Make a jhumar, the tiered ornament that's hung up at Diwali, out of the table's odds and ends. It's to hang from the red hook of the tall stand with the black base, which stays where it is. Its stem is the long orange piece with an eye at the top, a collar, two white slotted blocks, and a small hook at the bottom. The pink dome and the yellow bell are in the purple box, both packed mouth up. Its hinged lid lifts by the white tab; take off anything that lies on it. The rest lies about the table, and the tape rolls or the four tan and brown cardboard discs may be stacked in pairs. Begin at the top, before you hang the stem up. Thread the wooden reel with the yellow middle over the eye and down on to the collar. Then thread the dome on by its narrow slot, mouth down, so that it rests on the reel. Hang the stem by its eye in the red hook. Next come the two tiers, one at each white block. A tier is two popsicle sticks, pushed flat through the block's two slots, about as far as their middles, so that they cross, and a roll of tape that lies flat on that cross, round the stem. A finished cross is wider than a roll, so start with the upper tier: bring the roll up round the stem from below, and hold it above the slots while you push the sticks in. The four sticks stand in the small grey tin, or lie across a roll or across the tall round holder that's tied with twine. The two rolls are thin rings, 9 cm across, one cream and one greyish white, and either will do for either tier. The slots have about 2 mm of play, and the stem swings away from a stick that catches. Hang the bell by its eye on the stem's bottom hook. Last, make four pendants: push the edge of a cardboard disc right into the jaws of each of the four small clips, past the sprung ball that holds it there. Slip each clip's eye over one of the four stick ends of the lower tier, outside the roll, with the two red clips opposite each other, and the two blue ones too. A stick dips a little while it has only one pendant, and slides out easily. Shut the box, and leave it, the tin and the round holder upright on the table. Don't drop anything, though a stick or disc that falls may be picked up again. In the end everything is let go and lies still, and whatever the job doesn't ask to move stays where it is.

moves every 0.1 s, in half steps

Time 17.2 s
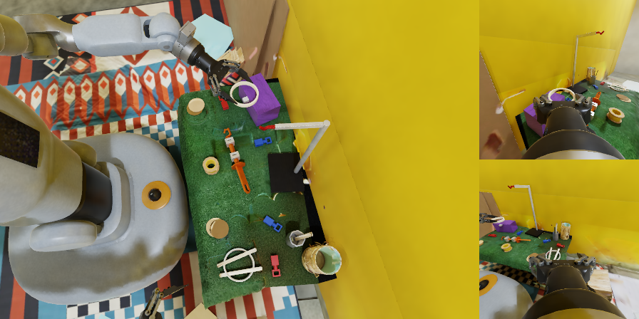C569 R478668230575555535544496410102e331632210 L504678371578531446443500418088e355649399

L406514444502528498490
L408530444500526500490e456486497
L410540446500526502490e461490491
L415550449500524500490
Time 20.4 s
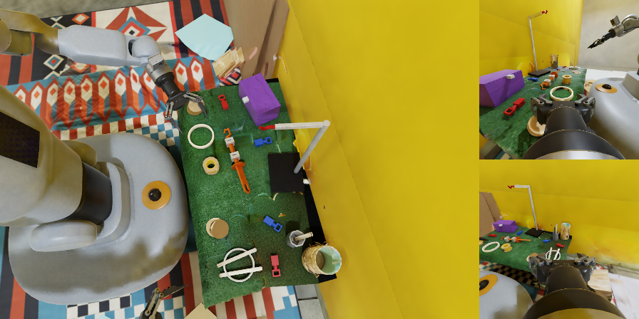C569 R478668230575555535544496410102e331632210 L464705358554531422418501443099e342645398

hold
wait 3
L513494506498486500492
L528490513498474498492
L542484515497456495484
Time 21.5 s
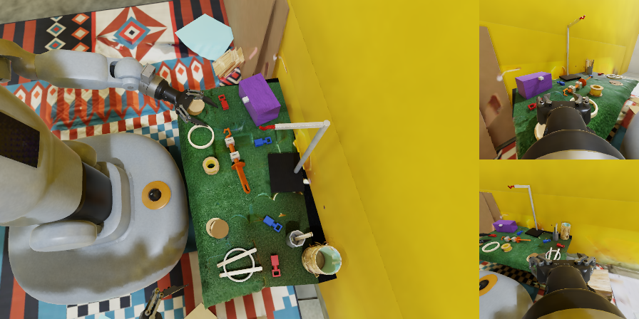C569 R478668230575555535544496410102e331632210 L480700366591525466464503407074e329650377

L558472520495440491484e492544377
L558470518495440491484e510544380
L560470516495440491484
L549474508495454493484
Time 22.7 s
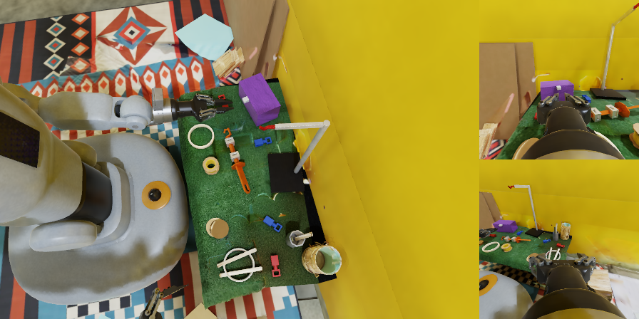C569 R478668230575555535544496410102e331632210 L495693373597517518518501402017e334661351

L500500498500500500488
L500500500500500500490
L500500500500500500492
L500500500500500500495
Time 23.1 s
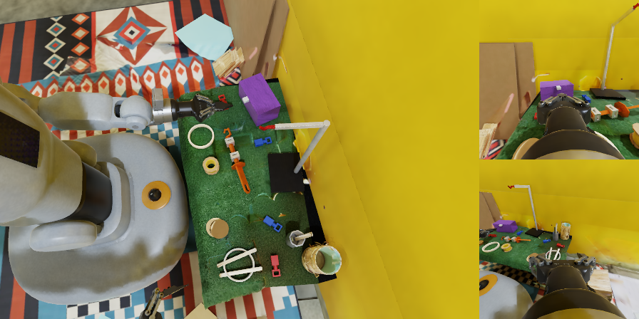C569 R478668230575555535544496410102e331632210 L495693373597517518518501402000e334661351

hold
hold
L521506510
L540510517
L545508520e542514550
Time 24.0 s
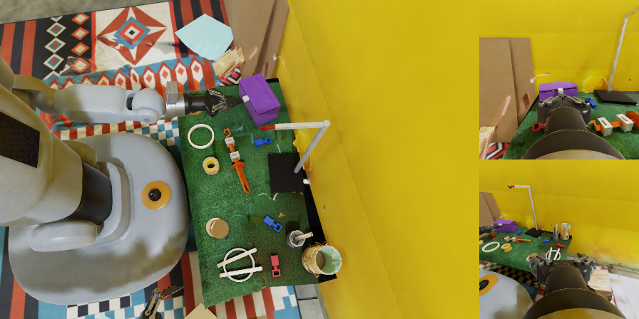C569 R478668230575555535544496410102e331632210 L505691377595524519519500402000e343664360

L513428508499500508500e511494544
L519430505498502510500
L525434510498500510500
L532434517499500508500
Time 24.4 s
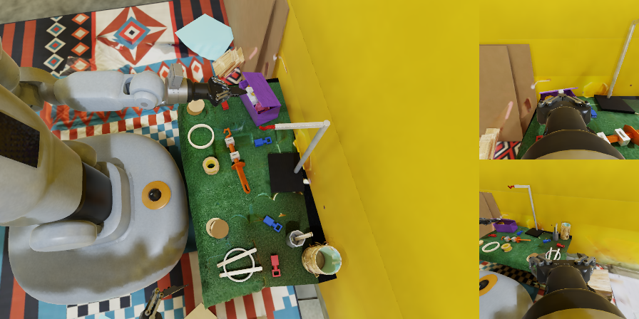C569 R478668230575555535544496410102e331632210 L508680378593533518519500402000e348664366

L535440520498500510500e557506538
L541446523498500510500e567504546
L547450522500500510500
L545464522498500510500
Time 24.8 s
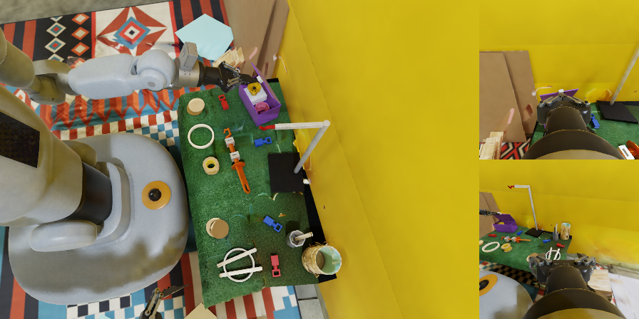C569 R478668230575555535544496410102e331632210 L516672382589542517519501402000e361665374

L543472521499500508500e564484564
L530484517e542474574
L524490514503500507500
L521500508499500508500
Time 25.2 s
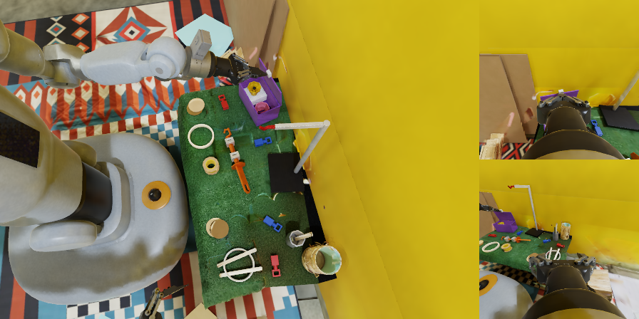C569 R478668230575555535544496410102e331632210 L522669385587546517520500402000e370661385

L522494512
L511498508e515476543
L507502505499502504500e513472545
L511500508
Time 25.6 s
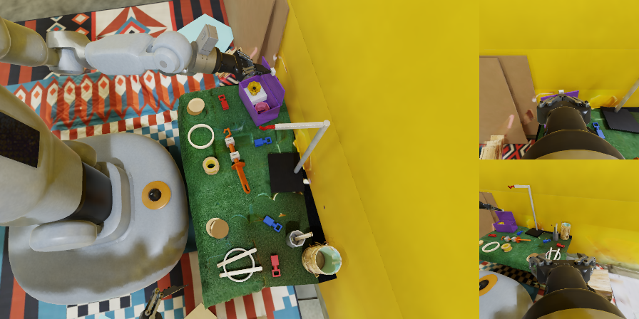C569 R478668230575555535544496410102e331632210 L525668387586548517519500402000e375657393

L513498506501500504500
L509500506e519478532
L512498504e517470541
L511500508502500502500
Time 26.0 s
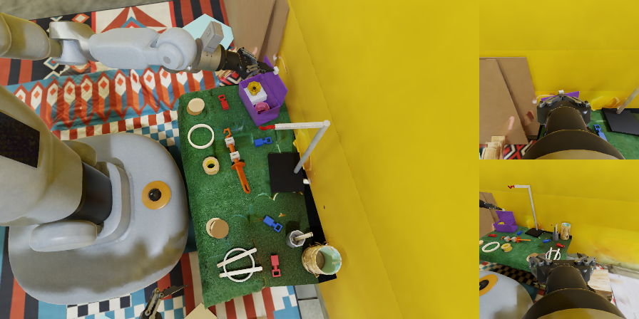C569 R478668230575555535544496410102e331632210 L527668388585549517519501402000e378653397

L506502503
Le504490513
Le500492512
hold
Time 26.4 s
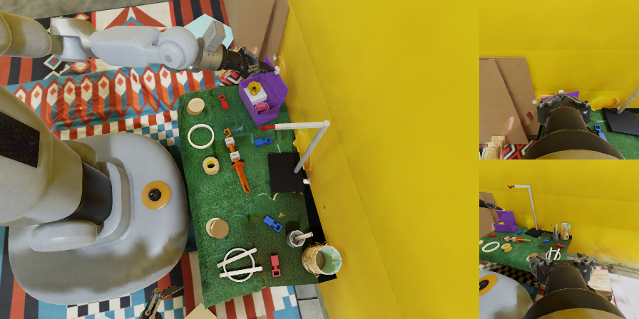C569 R478668230575555535544496410102e331632210 L528668388585550517519500402000e379652399

hold
hold
L490494498500500500520
L480488497500500500520
L471496489496496513516e510476528
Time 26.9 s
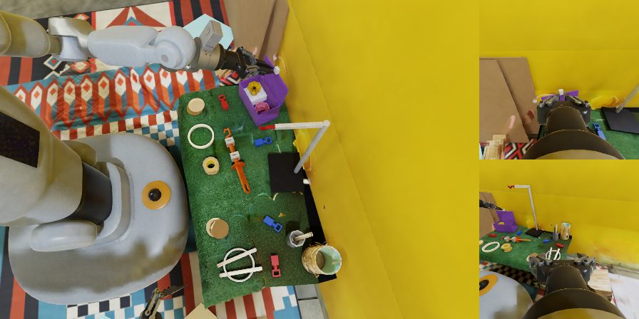C569 R478668230575555535544496410102e331632210 L525668387583552517520500402015e379650400

L466508482489492529506e541446558
L482516475489490539500
L494532475488488547500
L502538476486488548500e620430524
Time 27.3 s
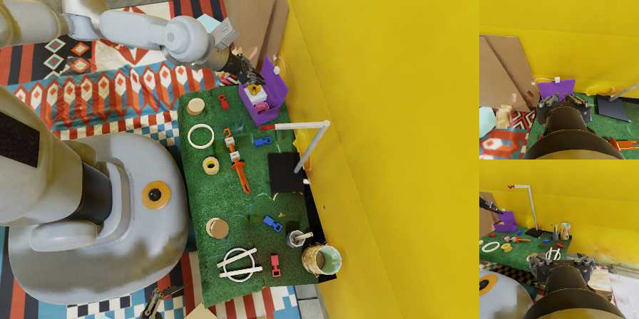C569 R478668230575555535544496410102e331632210 L520675381561578515529496404017e395639408

L502538486488486549500e614438507
L500540486488484549500
L501544480485484550500
L502536486487488540500e587422498
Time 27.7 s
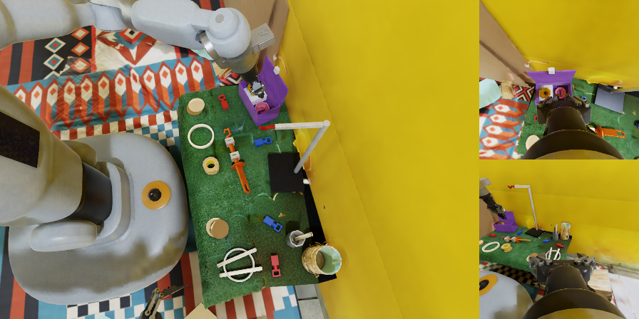C569 R478668230575555535544496410102e331632210 L518684375528596509539497408017e416629407

L504522503495490530500e566420507
L501512508500494514500
L503504509
hold
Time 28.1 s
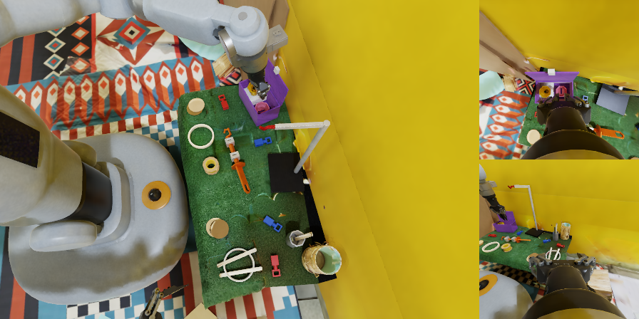C569 R478668230575555535544496410102e331632210 L519687376519598509543500410017e423620407

hold
hold
L506522501
L514544502
L506558499
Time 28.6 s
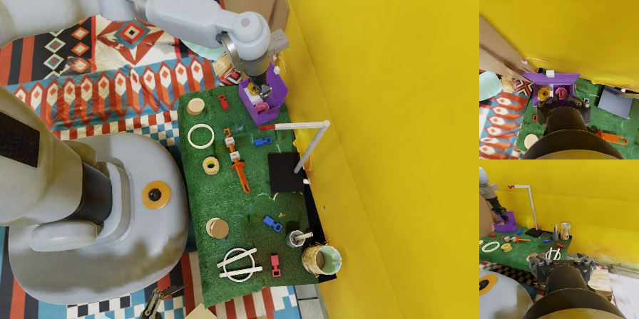C569 R478668230575555535544496410102e331632210 L521692377519598509543500410017e424621406

L498552498e505484505
L496540499e506472511
L498528510
L499524506
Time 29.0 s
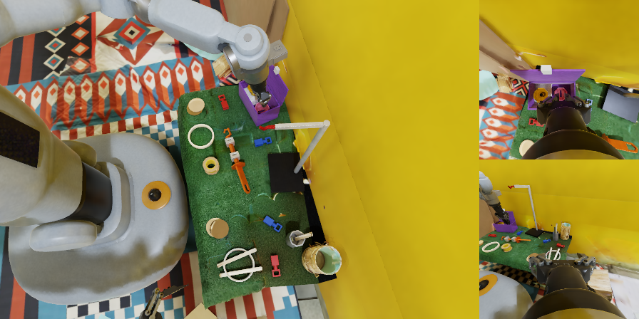C569 R478668230575555535544496410102e331632210 L521699377519598509543500410017e425619407

L498522502e507480505
L498520498e509472508
L499510508
L497510506
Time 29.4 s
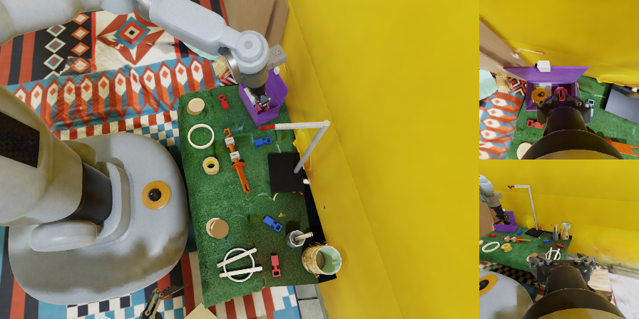C569 R478668230575555535544496410102e331632210 L521703376519598509543500410017e426616408

L498512502e507476505
L498514502e511472506
L499512508
L499508504
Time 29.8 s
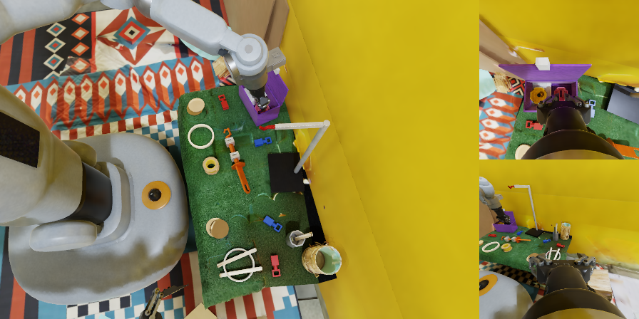C569 R478668230575555535544496410102e331632210 L520705376519598509543500410017e427613408

L500504502
Le504488501
Le504488501
hold
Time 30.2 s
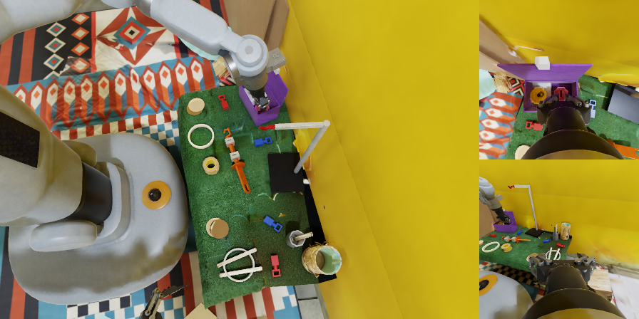C569 R478668230575555535544496410102e331632210 L520705376519598509543500410017e427612408

hold
hold
L500500500500500500524
L500500500500500500524
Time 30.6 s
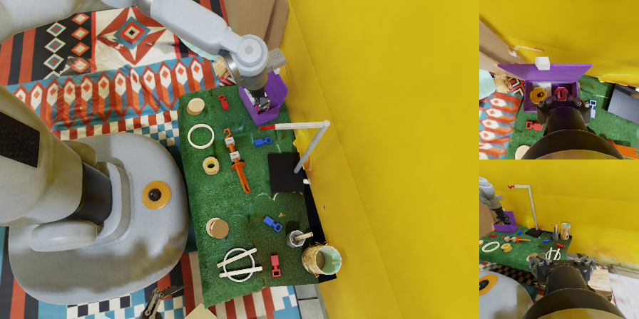C569 R478668230575555535544496410102e331632210 L520705376519598509543500410030e427612408

L500500500500500500516
L500500500500500500506
hold
hold
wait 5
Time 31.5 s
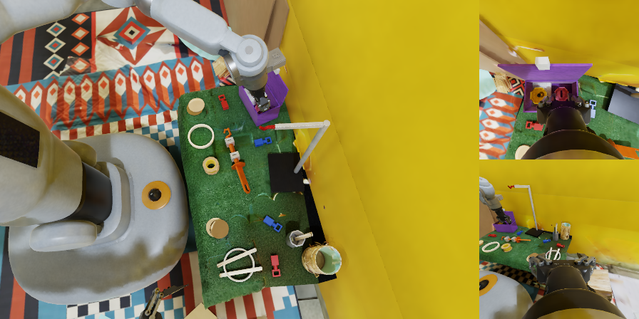C569 R478668230575555535544496410102e331632210 L520705376519598509543500410037e427611408

R501496520512494500461 L500484500
R502494539524488500461 L500470500
R506490562538480500471e528502456 L502448500
R508486583548474502490e542508444 L502432498e504456515
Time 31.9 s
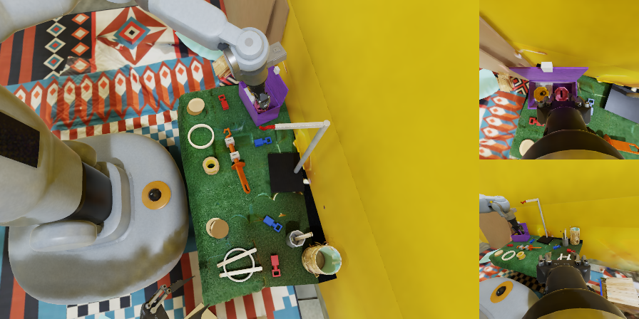C569 R479665241570545555554516417064e335634206 L520698376518598509543500410037e427608410

R506492588550472504500 L504420499e504446515
R507490590554472503500 L504418503
R509488591555472501500 L498418488492502497500
R509488589555474501500e570542479 L491418470483504493500
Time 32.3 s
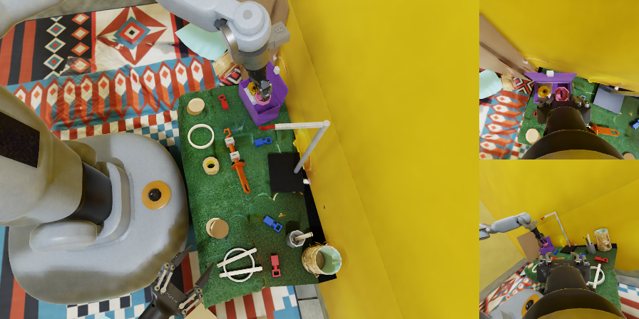C569 R479661260556518581568545443064e347642201 L519682374519598504543496410037e425600414

R509486591554474503500e576544484 L479434444464506484500
R507492592552470503500 L466456413447508479500
R508488595555470501500 L453470407443508478500
R511488593554472503500 L451470403443508478500
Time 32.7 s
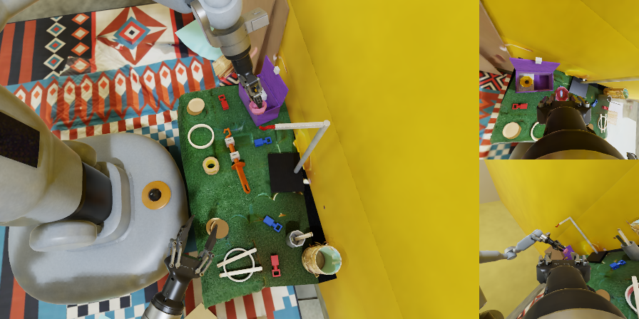C569 R480657279537484591576562480064e362652202 L513672357534588467535456417037e408601423

R509490577544478503500 L451468403443508478500
R509492558532484501500 L451470407442508480500
R507496530516492501500 L448474408442508480500
R505500509 L448474408444508481500
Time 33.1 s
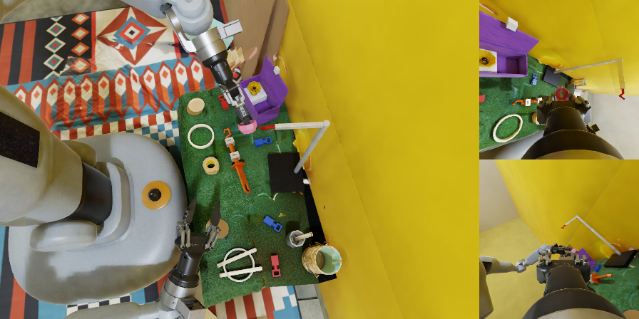C569 R481656288529468590576565499064e372659208 L505665337544559432520420443037e392605428

Re507494483 L446476408444508481500
Re506492479 L451474407442508480500
R500504502 L450478409442508482500
L451478407442508482500
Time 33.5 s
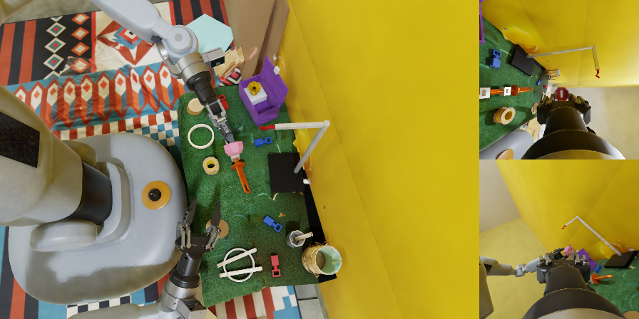C569 R481656288529467590576564499064e373658206 L495657318545517413503402482038e387613426

L452480409442508482500
L452482409442508482500
L464488427456506486500
Re505492483 L472496447467504490500
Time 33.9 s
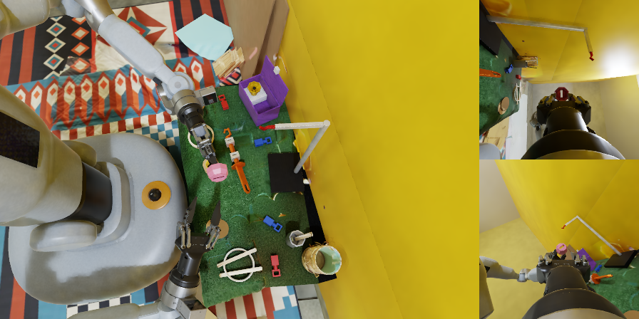C569 R481656288529467590576565499064e373658206 L487651302540478411490402519038e390628418

Re505492483 L490498476485500495500
L497506491
hold
hold
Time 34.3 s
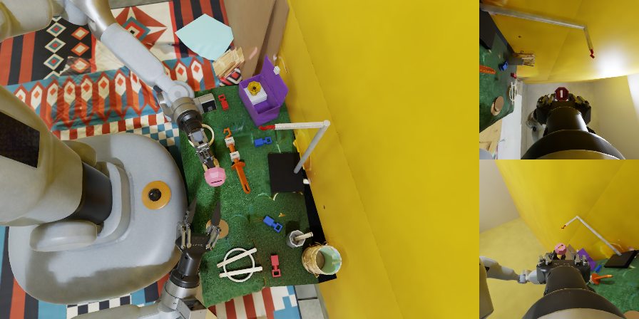C569 R481656288529467590576565499064e373657205 L486652300540474412489403523038e391631416

hold
R507492519502500500500
R512486535504498501500
R510480536
R509482530504498501500
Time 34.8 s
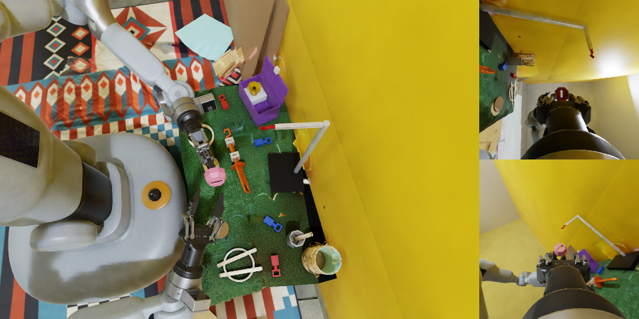C569 R483654293529466590576565501064e375659207 L486651300540474412489403523038e391631416

R508486526
R506488523
R504490515
R502492512
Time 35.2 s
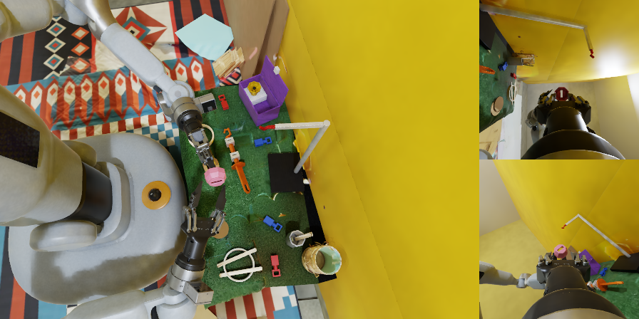C569 R484653297528465589575566501064e376660209 L486651300540474412489403523038e391631416

R504492513
R504490515
R504490515
R504492515
